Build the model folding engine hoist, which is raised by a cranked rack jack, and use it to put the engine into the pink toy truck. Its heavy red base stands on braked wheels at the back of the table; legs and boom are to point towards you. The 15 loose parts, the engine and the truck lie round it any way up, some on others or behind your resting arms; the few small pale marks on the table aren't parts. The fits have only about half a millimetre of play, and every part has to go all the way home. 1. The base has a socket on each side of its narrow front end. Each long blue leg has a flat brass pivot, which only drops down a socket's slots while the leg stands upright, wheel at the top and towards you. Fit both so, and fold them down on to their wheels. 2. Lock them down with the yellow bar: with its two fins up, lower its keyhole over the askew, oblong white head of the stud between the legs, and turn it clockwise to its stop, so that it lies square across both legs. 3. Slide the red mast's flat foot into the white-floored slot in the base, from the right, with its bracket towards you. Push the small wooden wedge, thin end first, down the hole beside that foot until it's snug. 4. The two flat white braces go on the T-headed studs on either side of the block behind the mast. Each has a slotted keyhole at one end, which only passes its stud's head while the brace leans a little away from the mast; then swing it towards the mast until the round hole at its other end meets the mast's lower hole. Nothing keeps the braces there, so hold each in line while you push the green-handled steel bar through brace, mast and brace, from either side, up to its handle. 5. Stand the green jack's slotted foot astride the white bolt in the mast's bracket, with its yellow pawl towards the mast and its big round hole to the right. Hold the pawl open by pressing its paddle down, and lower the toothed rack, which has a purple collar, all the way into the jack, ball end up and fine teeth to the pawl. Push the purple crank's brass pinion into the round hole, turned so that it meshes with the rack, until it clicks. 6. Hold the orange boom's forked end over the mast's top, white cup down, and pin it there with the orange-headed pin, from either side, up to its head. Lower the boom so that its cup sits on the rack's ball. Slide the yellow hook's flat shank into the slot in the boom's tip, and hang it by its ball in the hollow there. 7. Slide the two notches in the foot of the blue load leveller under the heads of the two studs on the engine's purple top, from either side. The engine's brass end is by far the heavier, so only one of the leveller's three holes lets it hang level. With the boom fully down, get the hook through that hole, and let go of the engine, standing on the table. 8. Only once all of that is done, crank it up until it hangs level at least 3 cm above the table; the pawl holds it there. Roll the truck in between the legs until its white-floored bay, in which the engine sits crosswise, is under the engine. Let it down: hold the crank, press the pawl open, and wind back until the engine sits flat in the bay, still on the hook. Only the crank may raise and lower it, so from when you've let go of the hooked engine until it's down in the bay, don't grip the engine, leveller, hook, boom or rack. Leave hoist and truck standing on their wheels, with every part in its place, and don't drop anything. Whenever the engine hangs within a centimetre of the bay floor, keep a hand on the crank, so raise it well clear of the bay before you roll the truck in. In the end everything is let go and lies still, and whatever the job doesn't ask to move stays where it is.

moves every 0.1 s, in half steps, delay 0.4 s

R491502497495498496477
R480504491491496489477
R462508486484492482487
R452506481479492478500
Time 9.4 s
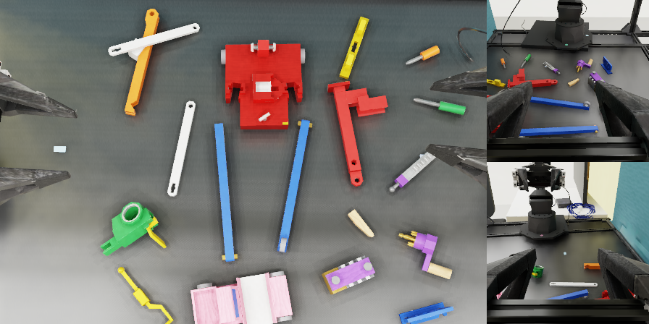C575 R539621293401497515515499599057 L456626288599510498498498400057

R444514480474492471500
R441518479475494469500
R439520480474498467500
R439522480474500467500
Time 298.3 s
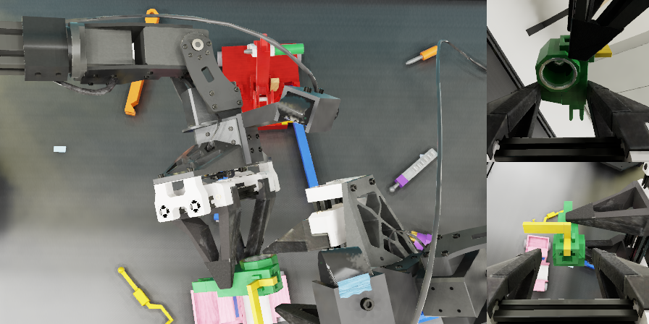C575 R502624256425566502479473594046 L495631256519526405456416468038

R494526513499506496500
R496524512499506496500
R500520512499504496500
R500520512501504494500
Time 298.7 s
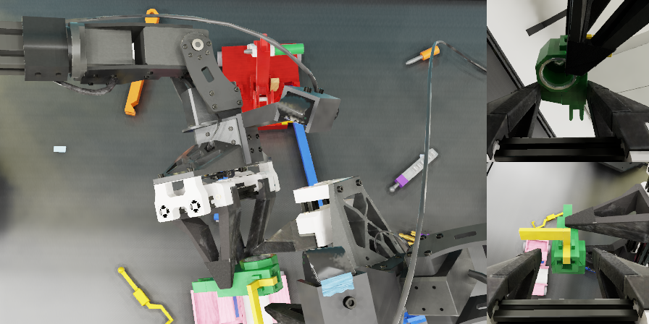C575 R500626256424565502479473594046 L495631256519526405456416468038

R500518512501504494500
R502520511499504496500
R502516511
R502510506
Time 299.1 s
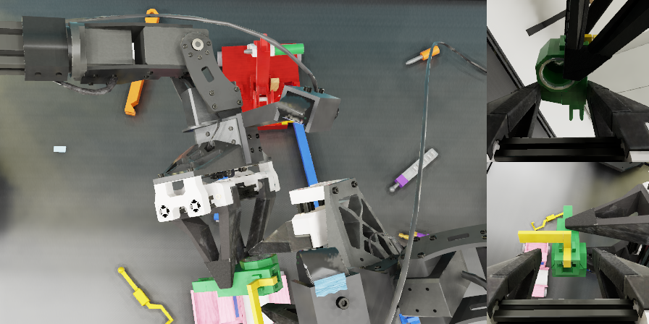C575 R499626256424565502480473594046 L495631256519526405456416468038

R501504502
hold
hold
hold
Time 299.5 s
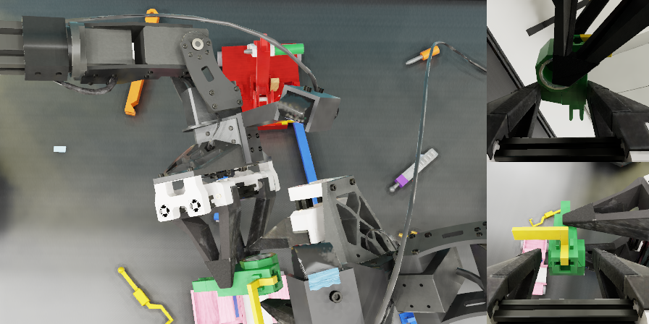C575 R499628257425567503481473594046 L495631256519526405456416468038

R501500497500500500460
R499498498500500500460
R500498500500500500467
R500500500502498499471
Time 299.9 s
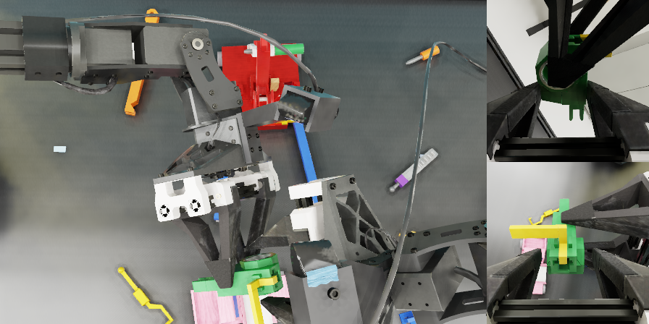C575 R499629258426567504481474595046 L495631256519526405456416468038

R500500500502500499471
R499498503502500499471
hold
hold
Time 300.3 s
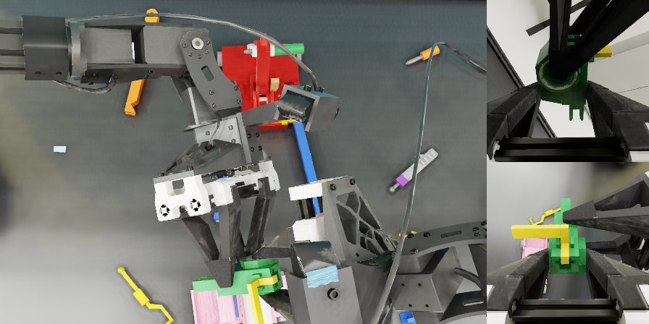C575 R499629257426567503481474595029 L495631256519526405456416468038

hold
hold
hold
L499498498500500500514
L499500498498500501514
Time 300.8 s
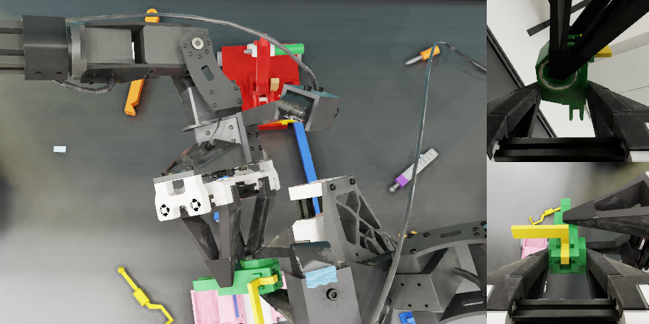C575 R499629258426567504481474595029 L495632256520526406456416467038

L500500500498500501512
R499496498
R499494498
R500496500
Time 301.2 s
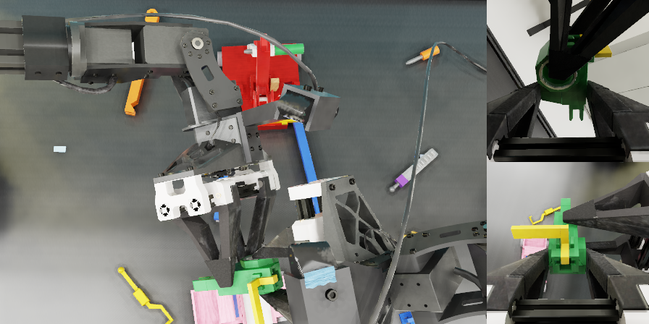C575 R499629258427568504481474594029 L495631256520526405456416468044

hold
R499496498
hold
R499494498 L496496519
R499496498 L491492542
L487494561507496503500
L489494574514490503500
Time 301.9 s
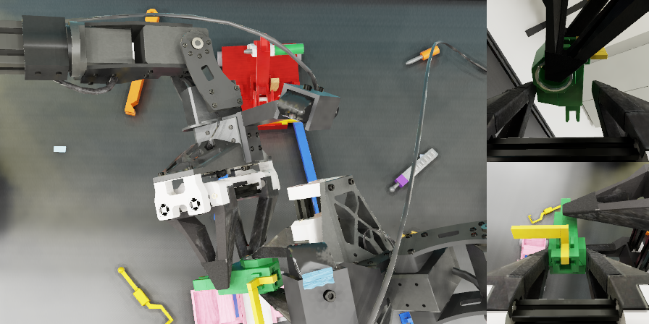C575 R499629258427568504481473594029 L495631256519526405456416468050

L491508552525482505500
L494524523533478507500
L496538505538476506500
L494544499538474506500
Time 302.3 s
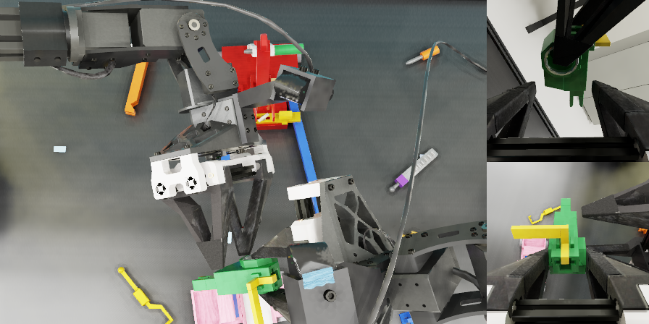C575 R499629258426568504481473594029 L494631262519528406458416467050

L494544499537474502500
L496540505538474499500
L494534509538474496500
L495530515539472494500
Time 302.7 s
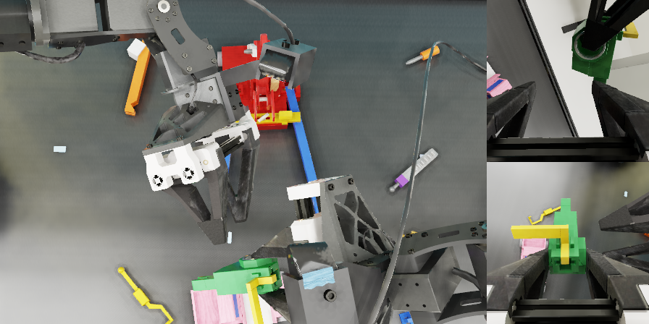C575 R499629258426568504481473594029 L494635268530545416467422446050

R498502508497506499490 L496526524537472488500
R495506515493512497490 L496526531536472486500
R491516527490520492490 L497528543535470487500
R491524537487526487490 L496528553533470485500
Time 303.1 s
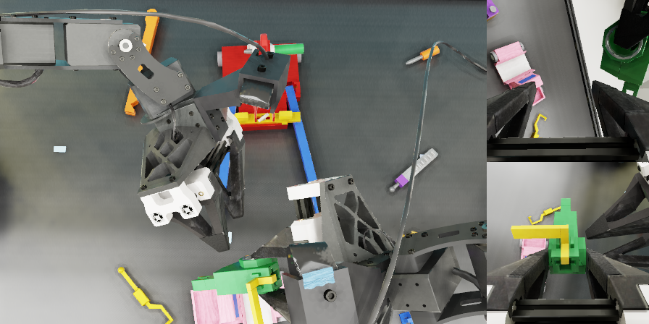C575 R499629258426568504481473594029 L494641269544562434478437426050

R489530545483532485490 L494530561533470485500
R490530550483536485490 L494530568532470484500
R491532552482538483490 L492528575533470481500
R491534549482538483490 L489528581533470481500
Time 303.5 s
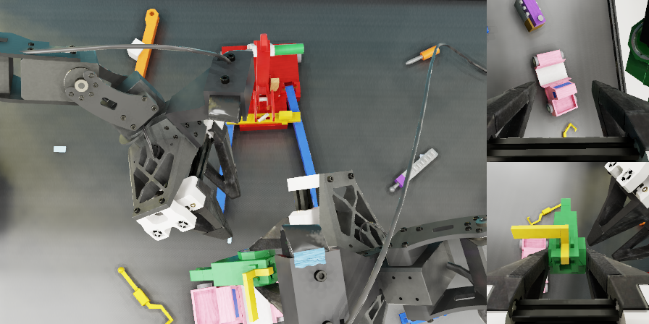C575 R498630260428569506488479597029 L494644275559569457488455412050

R494532549483538485490 L484526585532470479500
R496532548483538485490 L479526588532472479500
R499522534491526489490 L484520563522482486500
R499522532491524489490 L477518563523484485500
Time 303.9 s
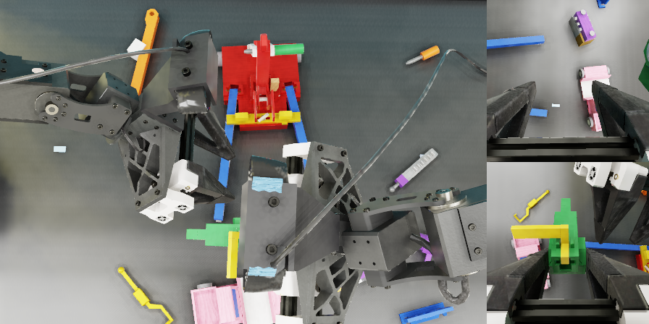C575 R496634268436576512508491599029 L493648286572567482502472404050

R501524535488530489490 L471520569526482481500
R501518528489524490490 L474516560521484484500
R501520535491526489490 L466518558521486481500
R502520537488530489490 L455520558524488477500
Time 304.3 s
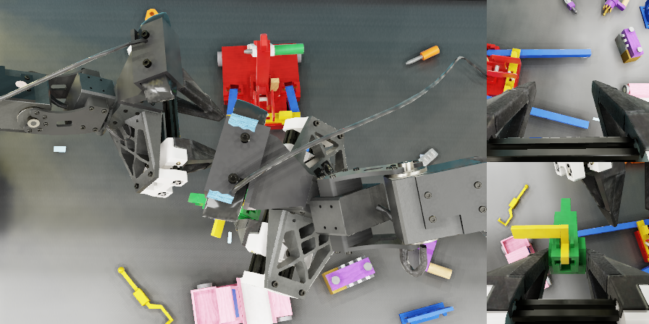C575 R495638276445581517528499596029 L491651298580559502514485402050

R502522529491524489490 L462518548521492481500
R504520536491526489490 L451518539519496478500
R504524536488530489490 L437520532519498474500
R504518528492522491490 L448518522514500481500
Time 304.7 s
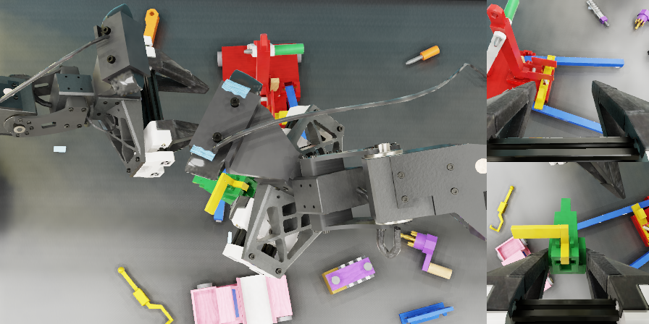C575 R495641280452586519543504590029 L486653308586548517523494403050

R507520533491526489490 L442518507509504480500
R509524535488532489490 L430524491505508478500
R508520526492524491490 L445520493503508483500
R508520531491526489490 L451524484500508488500
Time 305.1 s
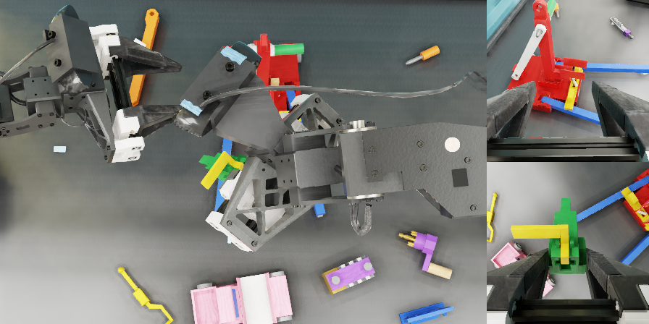C575 R495644286460589521558507581029 L478654315591533525527501404050

R509522535490530488490 L450528475496510491500
R512526540487538487490 L462524479497508495500
R513526546487540487490 L477522491
R514526543486540485490 L490520492
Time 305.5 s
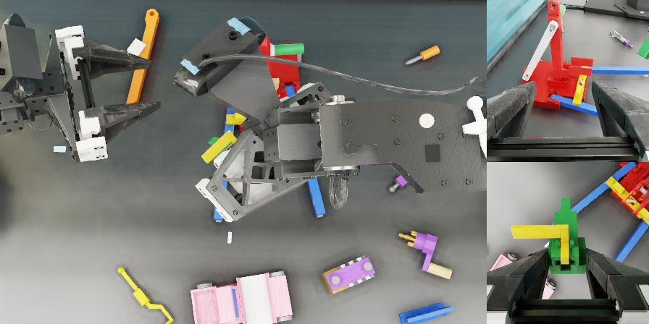C575 R496647291467592521571509570029 L469655316595519524524500403050

R515526541487540484490 L491520494498502504500
R518526538487540484490 L491522494497502507500
R519524540487540484490 L491520494497502507500
R519524540488538486490 L493514497
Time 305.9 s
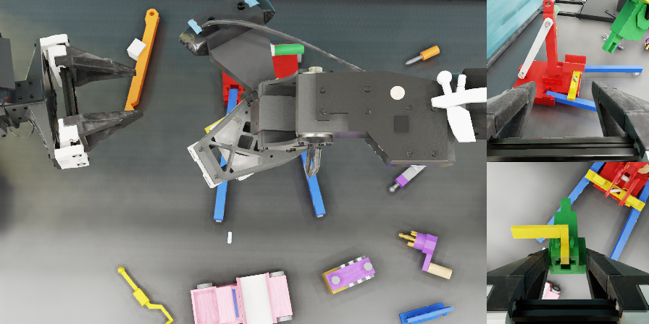C575 R497651298478596519585509551029 L465655313597514521521499402050

R519522536488538486490 L497510499
R519522528490532488490 L499506498
R515516523492526491490
R513512516495518492490
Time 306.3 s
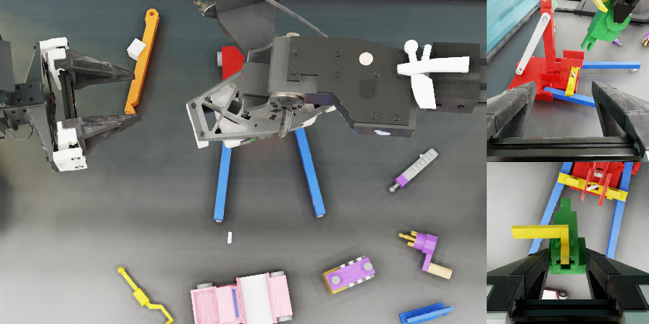C575 R499656304490598516596506527029 L464657313597515520520499402050

R512512514496512493490
R509514511497508495490
R508516509498504497490
R507514507
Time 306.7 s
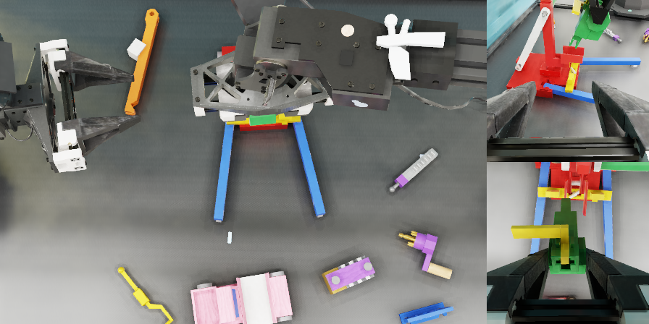C575 R501659310498599511600501508029 L464658313597516520520498402050

R508516505
R510520505
R513524506498500494490
R514522503498500494490
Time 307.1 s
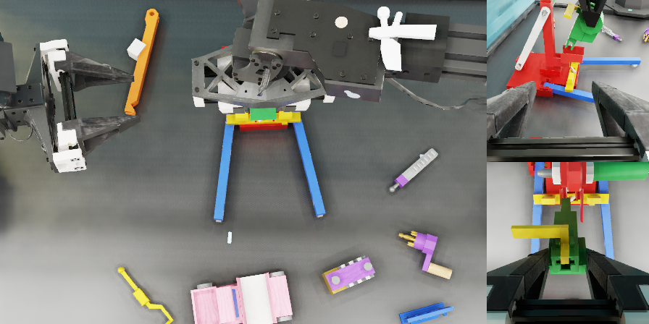C575 R501661311499599510600501503029 L464658313597517520520498402050

R513516501498500494490
R514514500498498494490
R516514502498500494490
R514514500498500494490
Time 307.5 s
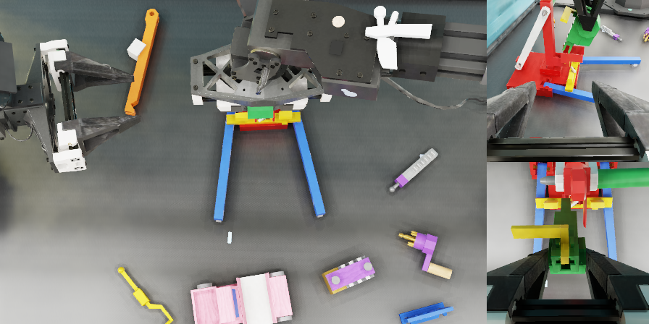C575 R501662312498599510600501503029 L464658313597517520520498402050

R514514500498498494490
R514514500498500494490
R514514500498500494490
R514514500498500494490
R514512500498500494490
R514512503498500494490
R514512503500498493490
R516514502500498493490
R513512501
R511512502
R511510502
R511512502
R512512500
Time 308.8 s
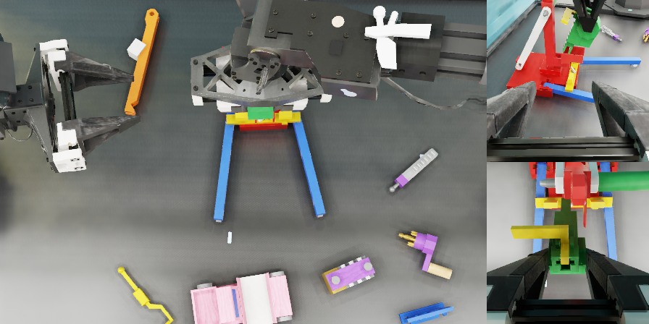C575 R501662312498600510600501503029 L464658313597517520520498402050

R511512502
R511512502
R511512502
R511512502
R511512502
R512512504
R511512502
R511510502
R511512502
R511510502
R516516502499500498490
R521518503498500501490
R521518503
R517518503
R515516505
R516516506
R516516506498500494490
R516516506
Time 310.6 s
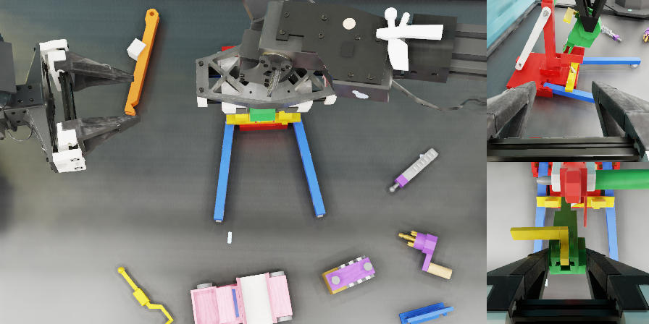C575 R501663312495599510600505504029 L464658313597517520520498402050

R517516508498502494490
R515514509498502494490
R515516509498502494490
R515514509498502494490
